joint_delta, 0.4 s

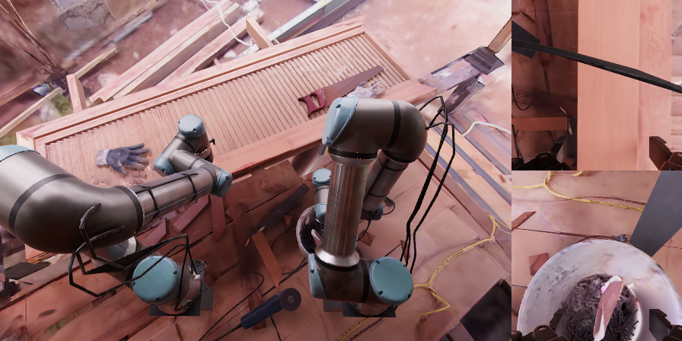R joints 85 -44 142 -173 -106 -45, 281 -271 286, -28 -25 -93, -67 74 0, 88. L joints 61 -87 135 -138 -90 36, 402 232 522, 0 -1 -100, 90 43 0, 87. Camera -109 33 1491, 48 2 -88, 0 -100 -2

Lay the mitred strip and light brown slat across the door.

L500509504487500499501
